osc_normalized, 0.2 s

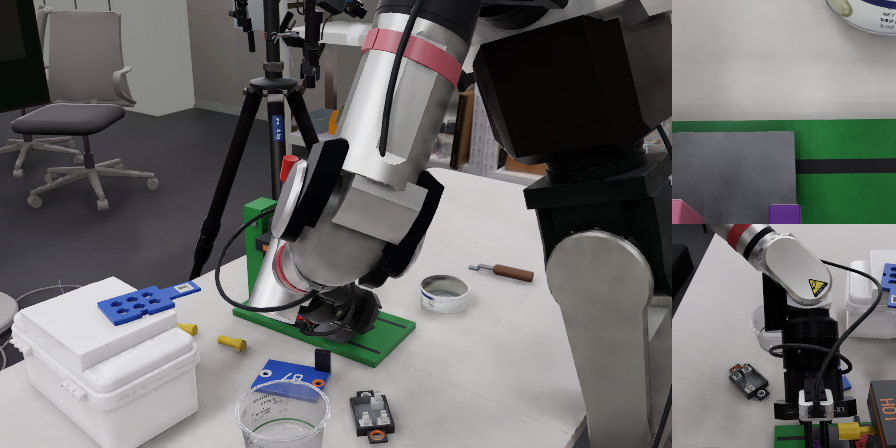R 218 -145 384, -10 91 -40, 99 7 -8, 86. L 226 50 42, 7 -76 -65, -100 -8 0, 10. Camera -308 795 590, 56 -73 -39, -79 -61 0

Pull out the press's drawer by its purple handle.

[0.000, 0.000, 0.000, 0.000, 0.000, 0.000, -1.00, -0.072, -0.006, -0.004, 0.000, 0.000, 0.000, 1.00]
